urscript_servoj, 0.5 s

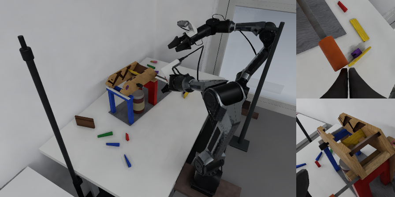R joints 3 74 -60 74 49 -69, 336 -117 319, 57 74 -34, 69 -67 -28, 88. L joints -35 86 -53 -71 29 50, 274 -17 182, 30 -75 -59, -62 -62 48, 0. Camera -27 787 775, 38 -68 -63, -87 -49 0
servoj([0.0523, 1.2933, -1.0433, 1.2838, 0.8497, -1.2026]) # right
rq_move(1) # right
servoj([-0.6190, 1.5015, -0.9265, -1.2466, 0.5147, 0.8778]) # left
rq_move(255) # left

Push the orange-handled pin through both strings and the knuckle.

rq_move(0) # right
servoj([-0.6099, 1.5165, -0.9464, -1.2571, 0.5180, 0.8862]) # left
